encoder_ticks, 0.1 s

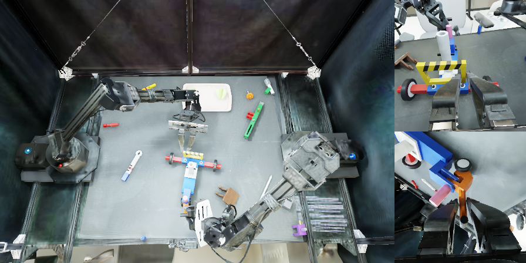R joints 40 34 -7 -50 66 -129, -213 18 78, 48 51 -72, -81 -5 -58, 11. L joints 24 51 -19 -58 107 131, 2 22 84, -95 15 -27, 16 99 0, 7. Camera -319 -5 974, 41 -2 -91, -2 -100 2
2500,2437,1972,1484,2800,584,11,2323,2623,1836,1384,3262,3533,7

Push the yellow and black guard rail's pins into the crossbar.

2500,2437,1972,1484,2800,584,0,2316,2631,1838,1378,3262,3535,0
